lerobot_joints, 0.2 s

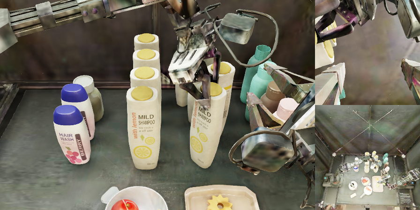R joints 28 -9 50 -93 97 55, 83 -167 281, 90 41 12, -1 -27 96, 52. L joints 22 35 -41 -21 75 46, 154 -105 202, -18 -44 -88, 92 -39 1, 42. Camera -303 -12 577, 75 2 -66, 1 -100 -1
{"right_j1.pos": 28.0, "right_j2.pos": -9.0, "right_j3.pos": 49.6, "right_j4.pos": -92.5, "right_j5.pos": 97.2, "right_j6.pos": 54.9, "right_grip.pos": 100, "left_j1.pos": 21.7, "left_j2.pos": 34.9, "left_j3.pos": -41.2, "left_j4.pos": -20.5, "left_j5.pos": 75.4, "left_j6.pos": 45.9, "left_grip.pos": 80}

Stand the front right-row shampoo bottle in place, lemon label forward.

{"right_j1.pos": 28.0, "right_j2.pos": -9.0, "right_j3.pos": 49.6, "right_j4.pos": -92.5, "right_j5.pos": 97.2, "right_j6.pos": 54.9, "right_grip.pos": 100, "left_j1.pos": 21.8, "left_j2.pos": 35.1, "left_j3.pos": -45.7, "left_j4.pos": -20.4, "left_j5.pos": 79.4, "left_j6.pos": 44.7, "left_grip.pos": 0}
